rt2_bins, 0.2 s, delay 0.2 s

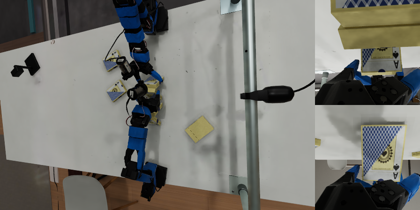R 24 -69 69, 11 84 -53, -99 12 -2, 84. L -17 -35 77, -4 -61 -79, 99 -10 2, 84. Camera -251 -32 645, 36 7 -93, -93 -1 -36

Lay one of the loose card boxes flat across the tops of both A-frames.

0 128 124 134 128 128 128 65 128 129 134 132 128 128 64
